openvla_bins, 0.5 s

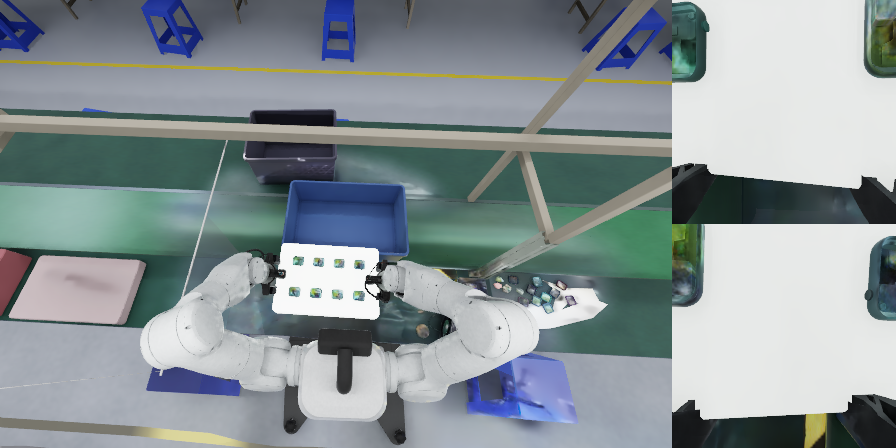R 165 225 1059, -16 24 96, 5 -97 25, 78. L -227 200 1068, 19 25 95, -6 97 -24, 78. Camera 1267, 0 -42 -91

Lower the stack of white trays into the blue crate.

140 87 147 130 127 127 254 141 87 147 129 128 129 255
